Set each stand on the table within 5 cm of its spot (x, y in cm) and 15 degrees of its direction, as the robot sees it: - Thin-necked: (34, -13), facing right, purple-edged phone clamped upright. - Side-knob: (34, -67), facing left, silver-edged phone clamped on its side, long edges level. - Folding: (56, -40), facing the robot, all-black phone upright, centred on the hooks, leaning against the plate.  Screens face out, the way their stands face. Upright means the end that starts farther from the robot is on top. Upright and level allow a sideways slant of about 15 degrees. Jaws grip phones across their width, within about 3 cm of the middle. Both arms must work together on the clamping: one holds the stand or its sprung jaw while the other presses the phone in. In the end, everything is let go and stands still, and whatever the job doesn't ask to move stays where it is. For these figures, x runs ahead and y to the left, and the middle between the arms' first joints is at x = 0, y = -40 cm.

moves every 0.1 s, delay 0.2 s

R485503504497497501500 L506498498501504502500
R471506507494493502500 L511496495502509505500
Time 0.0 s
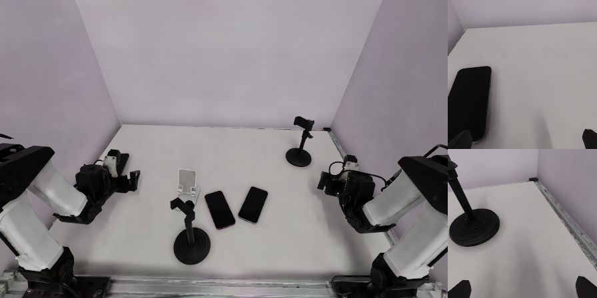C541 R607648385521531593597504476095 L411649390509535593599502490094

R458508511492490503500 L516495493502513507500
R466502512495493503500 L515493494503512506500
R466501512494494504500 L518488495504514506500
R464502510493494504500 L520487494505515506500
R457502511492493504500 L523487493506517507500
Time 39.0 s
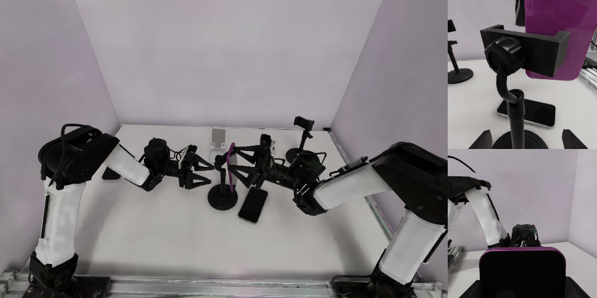C541 R508604360406480526527499596071 L494633371599505486485502401059

L517504508499496501500
L515507508498497501489
L514509509498497502489
L514510509497497502493
L514513508496496502500
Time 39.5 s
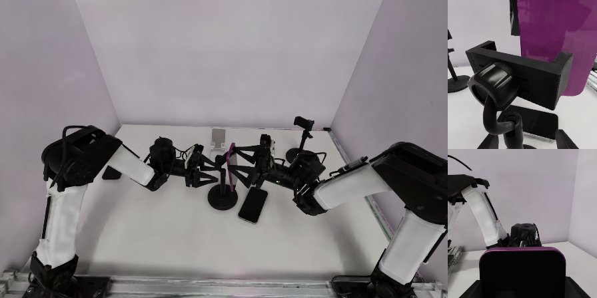C541 R508604360406480526527499596071 L500630370599504485485506401042

L514515507495496503500
L511516507495496503500
L508514509496497503500
L506513509496497502500
L506514509496497503500
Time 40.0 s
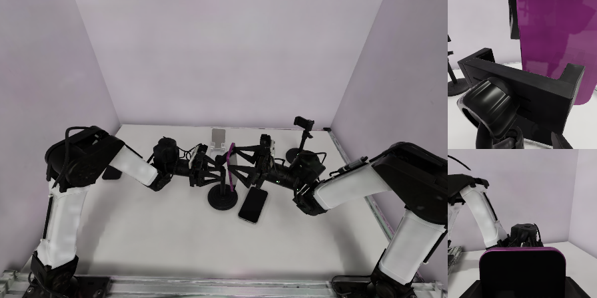C541 R508604360406480526527499596071 L502630370599504486486506401042

L505514508495497503500
L505514508496497503500
L504513507496498502500
L503509504497498502500
L501503502
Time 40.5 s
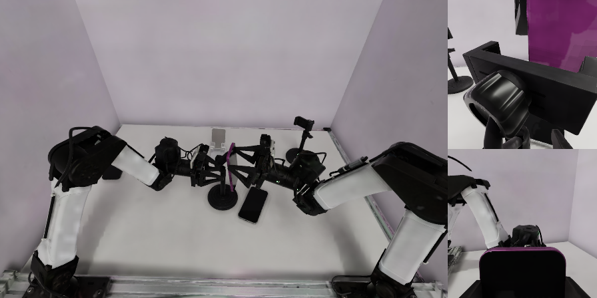C541 R508604360406480526527499596071 L503632372599505487487505401042

hold
L500497500
L500496499
L500496499
L500496499
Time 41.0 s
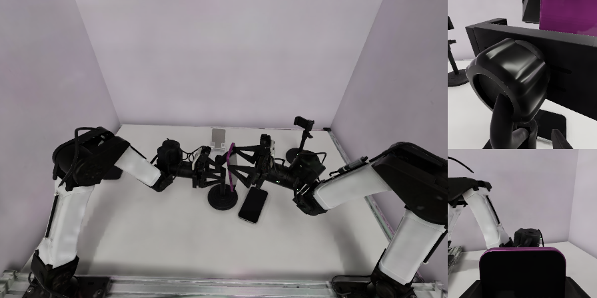C541 R508604360406480526527499596071 L504634372599506489489502401042

L500496499
L500496500
L500496499
L500496500
R495500504500502500490 L500497500501500499460
R491501508 L500497500501500499460
R489501511500503500490 L500497500501500499474
R492504510499503499490 L500497499501501499482
R494506509499504499490 L500497499501501499482
R495505508500504499490 L500497499501501499482
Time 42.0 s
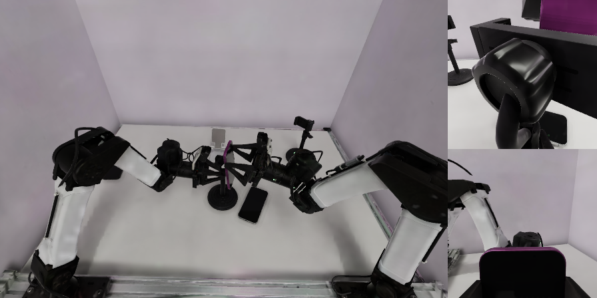C541 R505603362406479527528499596071 L504634373599506490489501401019

R493504509500503499490 L500497499
R493504509500503499490 L500497499
R493504509500503499490 L500497499
R495504507500503499490 L500497499
R497505505 L500497499
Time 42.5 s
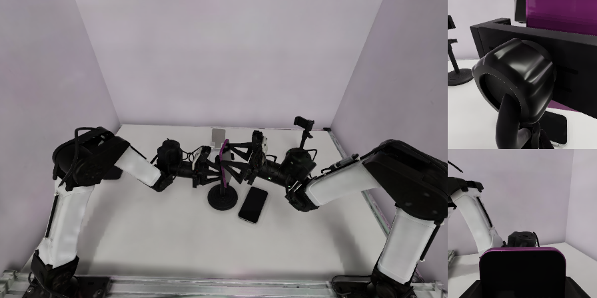C541 R503603364407479530531500595071 L504634373599506490489501401019

R499504504 L500497499
R500503503 L500497499
R500503502 L500497499
R499503502 L500497499
R499503502 L500498499
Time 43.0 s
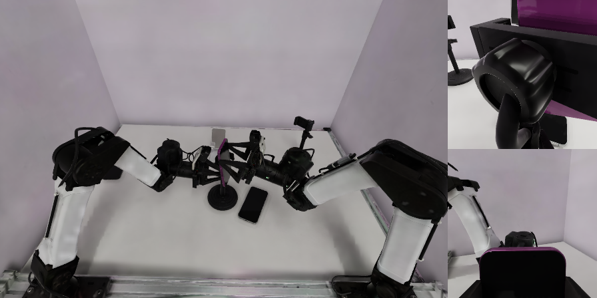C541 R502604365407480531532500595071 L504634373599506489489501401019

R499502501 L500498500
L500498500
L500498501
L500498501
L500498501
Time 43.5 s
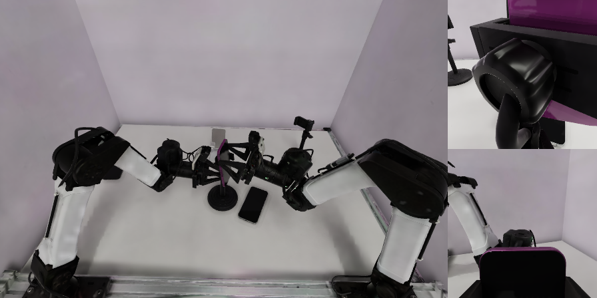C541 R502605365407481532533500594071 L504634372599506488488501401019

L500498501
L500498501
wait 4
R504498505500501499490
R507497510500502499490
R507497509
R508496511501502499490
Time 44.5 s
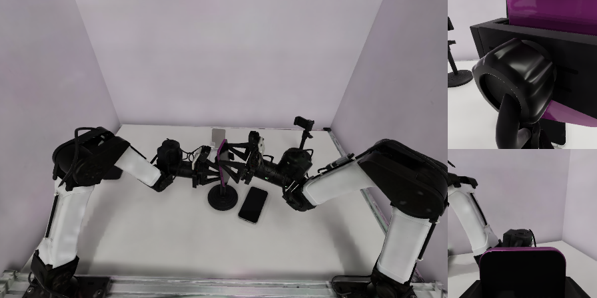C541 R502605365407481532533500594071 L504634372599506488488501401019

R510496513
R510495514501503499490
R509495511
R509496514501503500490
R511495516501504500490
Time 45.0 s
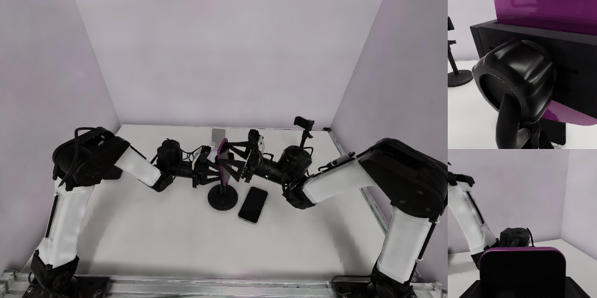C541 R502605367407482532533500594071 L504634372599506489489501401019

R511495519501504500490
R512495521502505500490
R512495520502505501490
R512495518502505501490 L500500497
R512496518502506501490 L499500497
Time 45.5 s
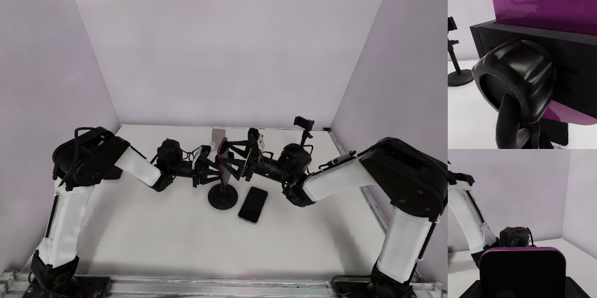C541 R502605368406483531532500595071 L504634373599506490490501400019

R512496517501506501490 L500501496
R512496517501506501490 L500500496
R512496517502506501490 L500500496
R511496517501506501490 L500500497
R511496517501507501490 L500501497
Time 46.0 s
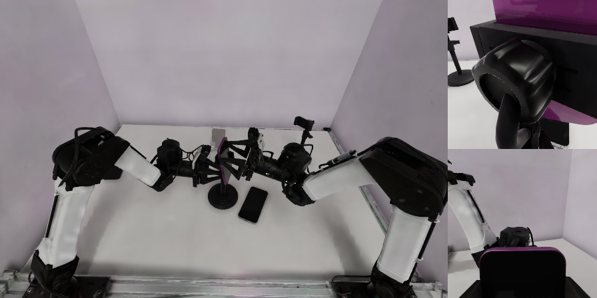C541 R502605368406483530531499595071 L504634373599506491490501400019

R510496516501507501490 L499501496
R508497513501506501490 L499501496
R506497509501505501490 L499501496
R504498506501504501490 L499501496
R503498505501504501490 L499501496
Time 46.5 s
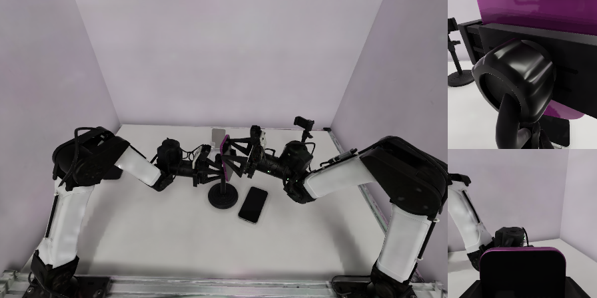C541 R504605371407483532532499595071 L504634374599506491491501400019

R502498505501504501490 L499501496
R502498504501503501490 L499501496
R502498502 L499501496
R501498501 L499501496
L499501496
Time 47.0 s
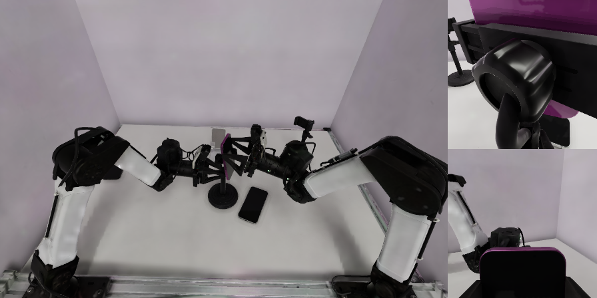C541 R504605372408483534535499594071 L504634374599506491491501400019

L499501496
L499501496
L499502496
L499501497
R500498499 L500501497
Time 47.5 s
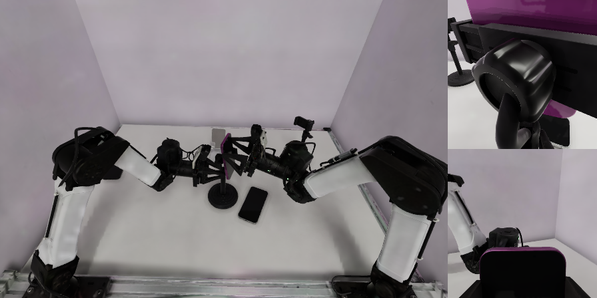C541 R505605372408483535536499593071 L504634374599506491491501400019

R500498499 L500500497
R500498499 L500500498
R500498499
hold
hold
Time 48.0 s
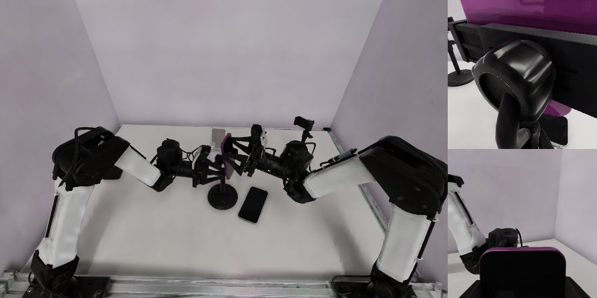C541 R505604372408482535536499593071 L504634373599506490489501401019

hold
R500499500501503500490
R500499501501507500490
R499500501501511500490
R498500500502513500490
R496501497502513499490
R497502495501513499490
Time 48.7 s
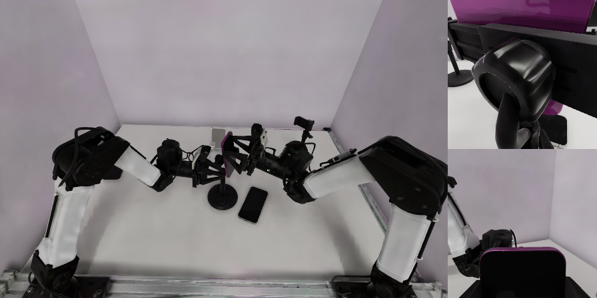C541 R505604374410481540541498591071 L504634373599506489489501401019

R497503494501513499490
R497503493501514498490
R494503488500511498490
R491504482500509498490
R486505475499505498490 L502499499
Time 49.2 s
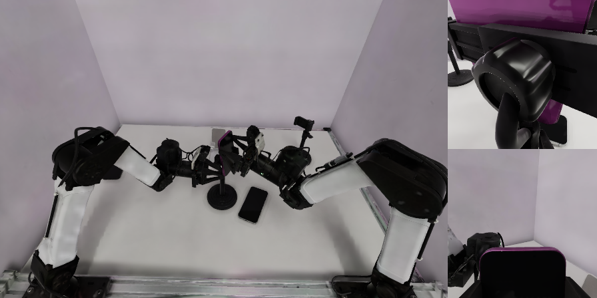C541 R504604375418480553555496583071 L503634373599506489489502401019

R481505468 L502500499
R479505466499498498490 L502499500
R481506468498497498490 L502499501
R486505476499496498490 L503499503
R488505482499496498490 L503499504500497500490
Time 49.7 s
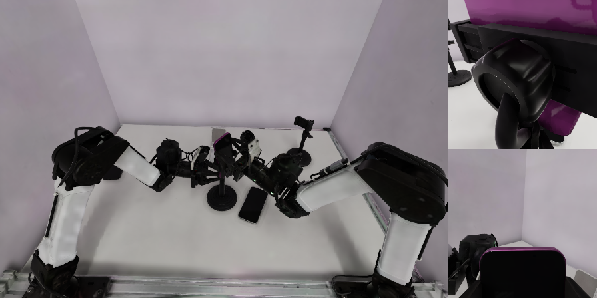C541 R502604372426479563566494575071 L503634372599506487487501401019

R489505483498494498490 L504499505500496500490
R490505485498494498490 L503499505500496500490
R492505488498494498490 L503499505500496500490
R493505490499495498490 L503499505500497500490
R494505492499495498490 L503499505500497500490
R495504494499495498490 L503499504
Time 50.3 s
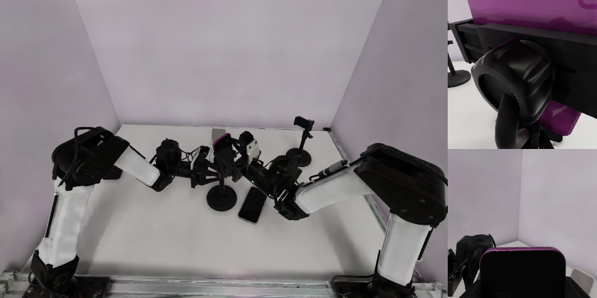C541 R502604372428479566568494573071 L503634372599506487487501401019

R496504496499495498490 L502499503
R495504494499495498490 L501499501
R493504492499494498490
R492504491498494498490
R492504491498494498490
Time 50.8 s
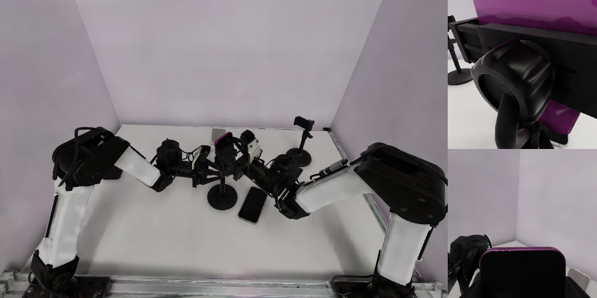C541 R503604373428479567569493572071 L504634373599506491491501400019

R492504491499494498490
R492504491499494498490
R492504491499494498490
R492504491499494498490
R493504492498495498490
R493504492498495498490
R493504492498495499490
R494504493498496499490
R494504494499496499490
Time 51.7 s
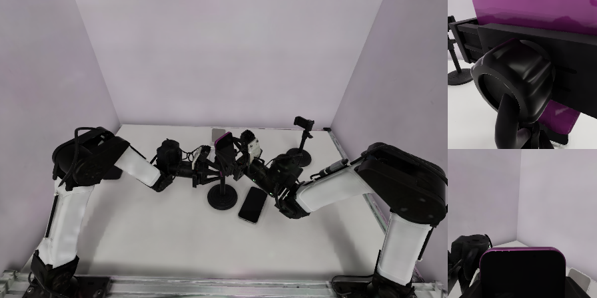C541 R503604373428479566568493573071 L504634373599506490490501400019

R495504494499497499490
R496504495
R497504496
R497504496 L500499502
R497504497 L500499502
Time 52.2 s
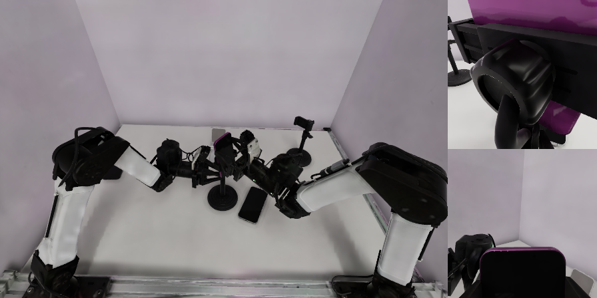C541 R502603373426479564567493574071 L504634372599506489489501401019

R498504497 L500499503
R498504498 L500499503
R499504498 L501499503
R499504499 L501499502
R500504500 L501500502
R499504499 L501499502
R499504499 L500499503
R500504499 L500500502
R499504499 L500499502
R499504499 L500500502
R499503499 L500499502
R500503500 L500500502
R500504500499500500525 L500500502
R500503500499500500525 L500499502
R499503500499500500524 L500499502
R499502500 L498500506500497500490
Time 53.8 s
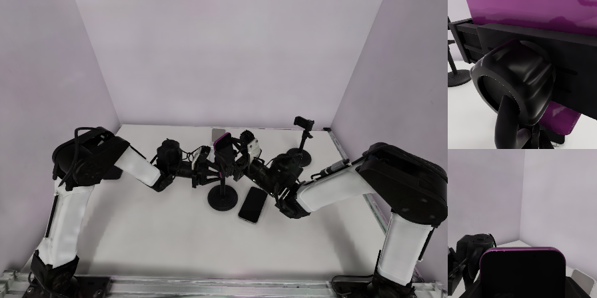C541 R502604372426479564566493574082 L504634372599506487487501401019

R499502500 L496501511500495500490
R500502500 L496501511500495500490
R500502500 L497501510500495500490
R511501491 L497501509500495500490
R523499481499500499500 L497501509500496500490
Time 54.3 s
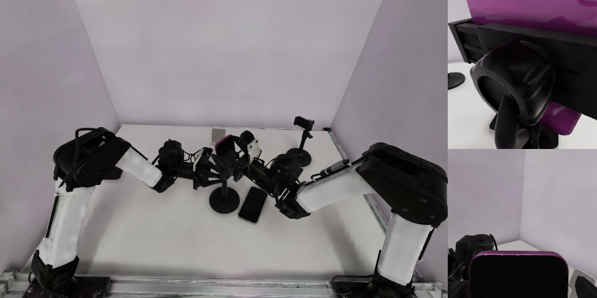C541 R502604372426480564566493575094 L505634369599506484484501401019

R523496482 L497500507500497500490
R524483485499502503500 L497485504501498499490
R523480491498504504500 L497470501502499499490
R521492494495504502500 L498466498
R523501500490507500500 L486460498503496498490
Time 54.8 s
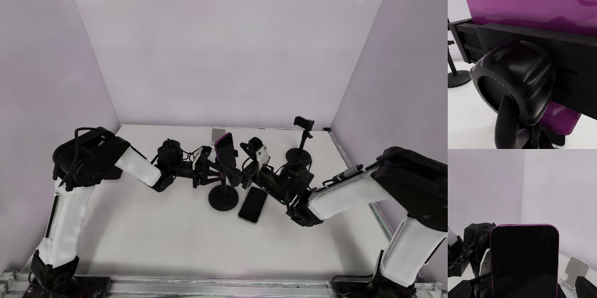C541 R508606367426484565566494575094 L504634372599506488488501401019

R525506506485509500500 L474461499504493497490
R521507507487508499500 L475476499501493499490
R523510510485510499500 L467491500499491500490
R523514512483511498500 L464501500498489501490
R522516512484511498500 L466506497497490501490
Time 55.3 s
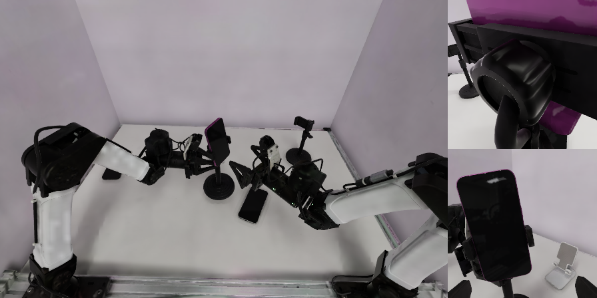C541 R515606366430491571571503570094 L498620373600503495495508400019

R525516513483512497500 L462503499498489500490
R528517516482514497500 L461496501500488499490
R526515515484513497500 L465495500501489499490
R525512516484513497500 L462495500501488499490
R523510516483514498500 L461496500501488499490
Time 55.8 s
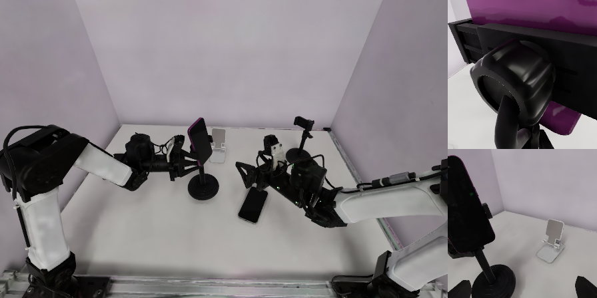C541 R523613369440511579580514559094 L482622375599505512511504401019

R520505516486513498500 L466499498501490499490
R520504516485513498500 L463501499500489499490
R521506515484513498500 L462501499500489499490
R519504514486512498500 L467502497500490499490
R520504513485512497500 L463502498500489499490
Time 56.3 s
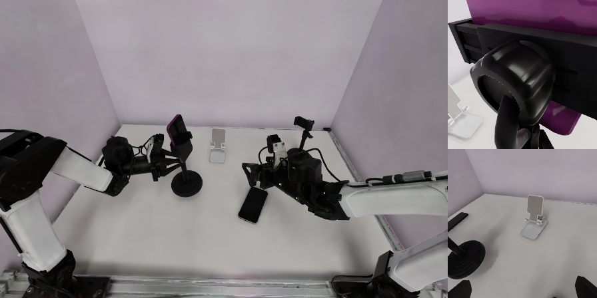C541 R528619372450528582587519546094 L469621376597504526525506403019

R520506511483512497500 L462501499500489499490
R518504511485511497500 L467503498500490499490
R519506509484512497500 L464504499499489499490
R521511507482512495500 L464507498499489500490
R519512507483511495500 L468508497498491500490
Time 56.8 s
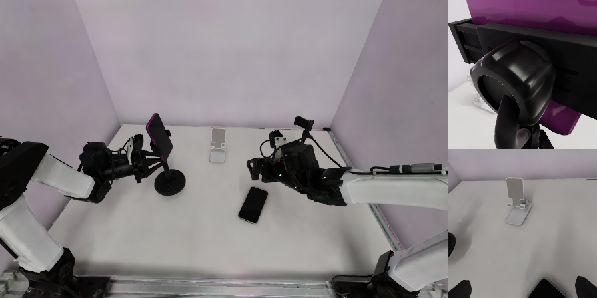C541 R532622375461544580592524532094 L453621378591503542541506409019

R523514506481512495500 L469512497498491500490
R525516503478513495500 L472517497498493500490
R527516500475514495500 L481524495497496500490
R528516497474514495500 L490530495496498499490
R529517492473514495500 L500535493496502499490
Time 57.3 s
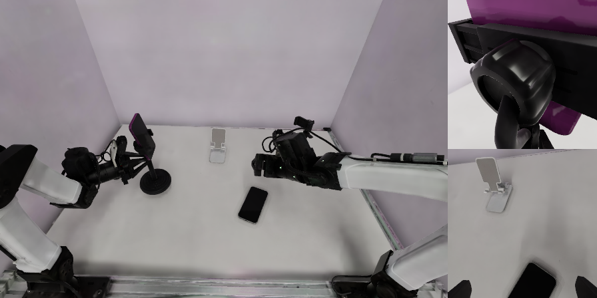C541 R539627377475564572596524512094 L438623380582503557556505418019

R530518489472515495500 L504537491495503499490
R529516488473515496500 L504526490496503499490
R526513488476514497500 L504514490498503500490
R523511487479512497500 L504506490499503500490
R518507489484508498500 L504507491499503500490
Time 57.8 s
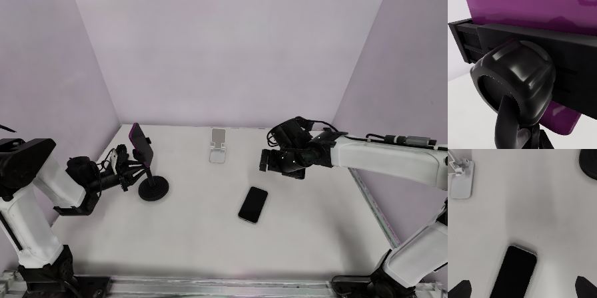C541 R546631376488582556597521491094 L437632381582505557557502418019

R515504491487507498500 L504508490498503500490
R514502493489507498500 L504507490498503499490
R514501494489507498500 L504508491497503499490
R514501495489508498500 L504507493497503500490
R516501494488508498500 L503506496497502500490
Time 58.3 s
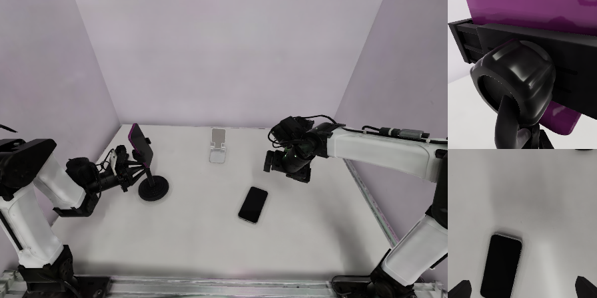C541 R550634373494590543596516479094 L437632380582504557557503418019

R513500495491506499500 L502504498
R510499496493504499500 L501504499
R508498497495503499500 L501504499
R506497499497502499500 L500504500
R505497500497502499500 L500504500
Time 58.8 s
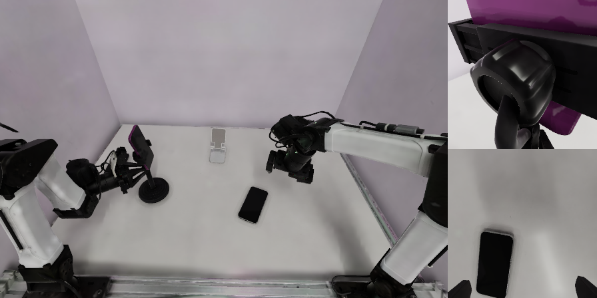C541 R553635371498594535595512472094 L438633379583505556555503417019

R505497500 L500503500
R504497501 L500502500
R504499500
R502500499
hold
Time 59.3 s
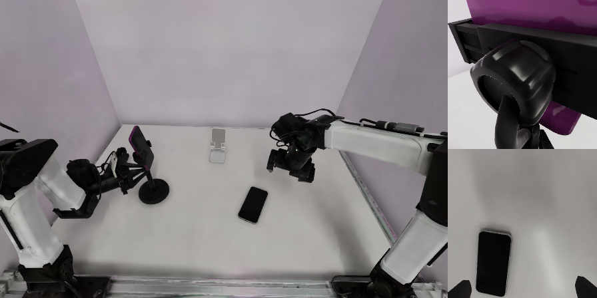C541 R554634372499594533595511470094 L438634379583506555555501417019

hold
hold
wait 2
R488509498499501500500 L500499501501500500514
R477519495497503498500 L500499501501500500513
R468526493495504497500 L500499501501500500512
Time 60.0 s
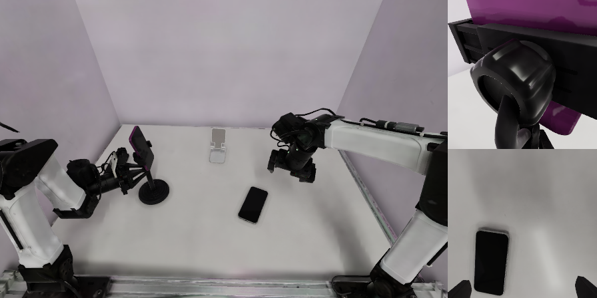C541 R554634371500595532595510469094 L438634379583506555555501417019

R462529490496504496500 L500504500
R464527489497506496500 L500508500495500500500
R468525490498507496500 L500508500495500500500
R469525491499508495500 L500508500495500500500
R469526490500508495500 L500508500495500500500
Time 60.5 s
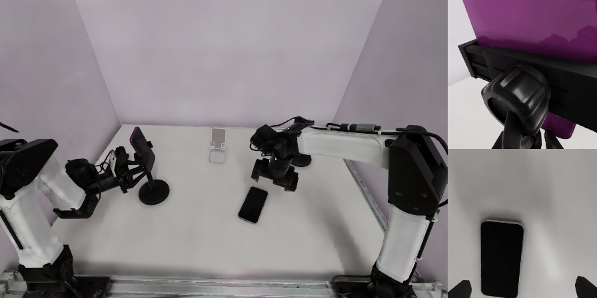C541 R542645369503597524594505465094 L438632379583503556555505417031

R470526489501508494500 L500507500496500500500
R481517491501506495500 L491504494497500500505
R493507495502504496500 L482502489499500500505
R503499498502503497500 L473502483498499500517
R505496499502502497500 L466503479497498500514
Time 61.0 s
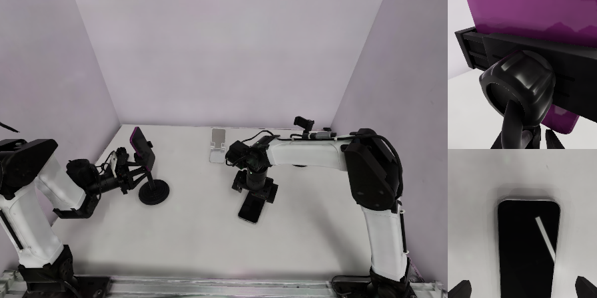C541 R529655365508597521591501459094 L437633378583505555555502417033

R505496499502501497500 L468508484493497499514
R505496500502501497500 L470515490489496499506
R504497500502500498500 L473523500483493498505
R503497500 L474527507479491498500
R501497500 L475524518478489498505
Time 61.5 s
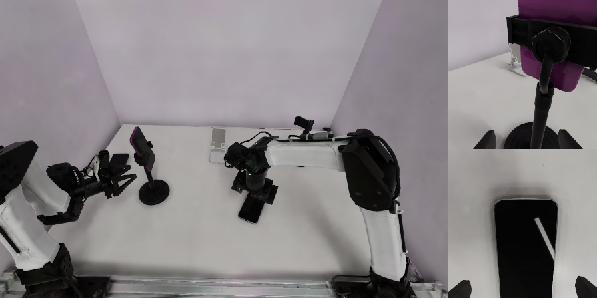C541 R530655365511597522590500457094 L424635376579508560561495421054

R501498499 L473521528477486499500
R500498499 L473519535476484501510
R500498498 L472518538475482503507
R500498498 L473516538475482505513
R500498498 L475516536474482507508
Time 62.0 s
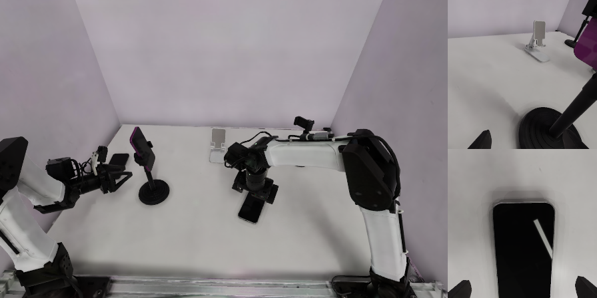C541 R530655365512597523590499457094 L416642384572522566569475432063

R500498498 L477517531474483508513
L479518528473483509508
R500501498 L480521523472484510512
R500502498 L479524521471484511508
R500502499 L478527517471485511510
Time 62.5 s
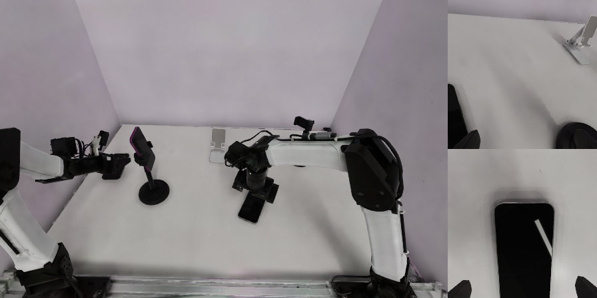C541 R530654365511597524590500457094 L407642400556544570583468454082

R499502499 L477528514470485512505
L478526510471485513500
L478523509472486515500
L479523505473487516500
L478523503473487517500
